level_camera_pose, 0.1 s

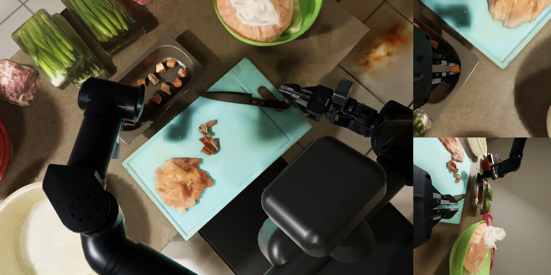R 217 880 268, -85 28 44, 47 6 88, 8. L -240 972 210, -6 100 5, -99 -6 15, 16. Camera 1012, 0 99 16, 100 0 0
R554720317415528544547506588008 L440743303494600505401494515016

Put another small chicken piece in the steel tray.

R554720317415528544547506588009 L440745303495600505401494515010
